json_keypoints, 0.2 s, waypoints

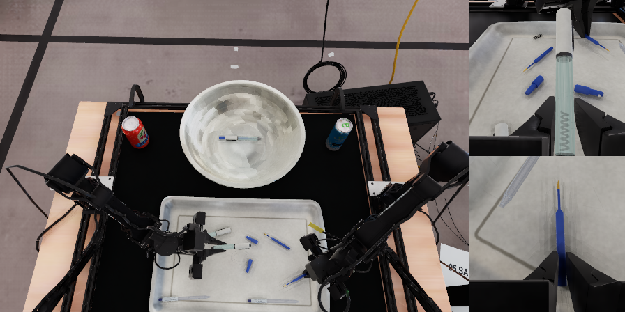R -211 -193 24, -28 54 -79, 88 47 1, 6. L -147 50 72, 0 -94 -34, -100 0 -1, 13. Camera -307 12 1024, 43 1 -90, 2 -100 0
{"right": {"points": [-177.8, -258.2, 119.7, -222.4, -199.4, 24.2, -199.5, -187.3, 24.4]}, "left": {"points": [-147.9, 162.9, 112.8, -164.2, 50.0, 72.0, -130.8, 49.9, 72.3]}}

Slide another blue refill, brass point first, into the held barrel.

{"right": {"points": [-178.2, -256.5, 130.5, -220.1, -195.6, 35.5, -202.4, -186.3, 35.8]}, "left": {"points": [-147.8, 162.4, 113.7, -157.5, 49.6, 72.8, -137.5, 49.6, 72.9]}}
